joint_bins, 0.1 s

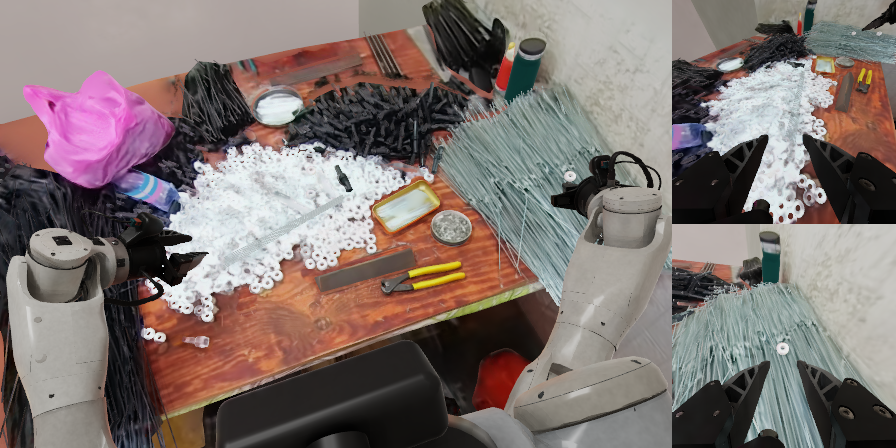R joints -78 -75 138 -85 -32 38 42, 435 -607 95, 71 -35 -61, -31 -93 17, 38. L joints 62 -68 -84 -78 20 29 -77, 529 147 122, 34 -66 -67, -89 -46 0, 45. Camera 0 4 882, 54 -13 -83, -30 -95 -4

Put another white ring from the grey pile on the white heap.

136 132 126 141 128 124 124 117 128 128 128 128 128 128 128 142
